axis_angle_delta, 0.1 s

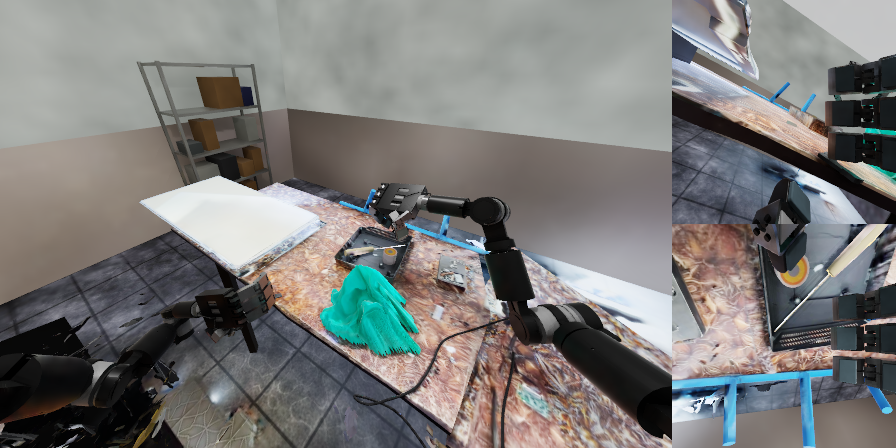R 682 -208 149, 17 -46 -87, -98 -18 -10, 57, tips -110 -60 135, -119 -125 137, -95 -144 136, -70 -161 128. L 511 225 -4, 83 -42 -36, 8 -55 83, 46, tips -109 64 132, -111 116 132, -87 135 133, -63 153 125. Base. Camera 34 1 601, 83 0 -55, 0 -100 0

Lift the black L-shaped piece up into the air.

right position: 0.0 0.0 0.0; rotation: -0.02 -0.01 1.00 0.1; gripper: 5.6; thumb: 0.0 0.0 0.0; index: 0.0 0.1 0.0; middle: 0.1 0.1 0.0; ring: 0.0 0.1 0.0
left position: -0.1 0.0 0.0; rotation: 0.51 0.56 -0.65 0.2; gripper: 4.5; thumb: 0.0 0.0 0.0; index: 0.0 0.0 0.0; middle: 0.0 -0.1 0.0
base: 0.0 0.0 0.0
